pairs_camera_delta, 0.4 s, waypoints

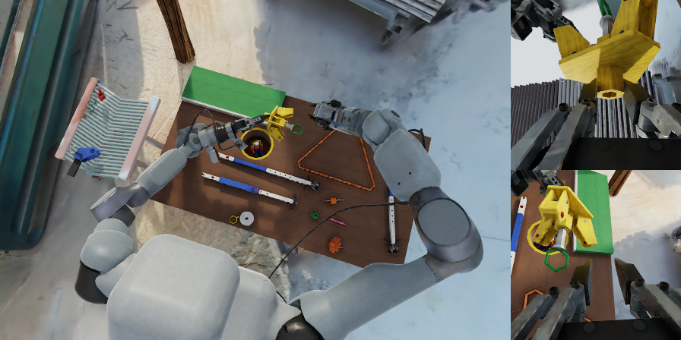R 179 -192 1187, -49 -29 82, 27 -95 -17, 27. L 43 -182 1261, 94 -31 -16, 15 -5 99, 26. Camera 1541, 0 -24 -97

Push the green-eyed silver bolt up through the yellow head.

R: position x=+0 y=+0 z=+0 rotation rx=-0.1 ry=+0.0 rz=-0.1 grip=+1 | L: position x=-37 y=+33 z=+17 rotation rx=+3.8 ry=-0.1 rz=-1.3 grip=-26
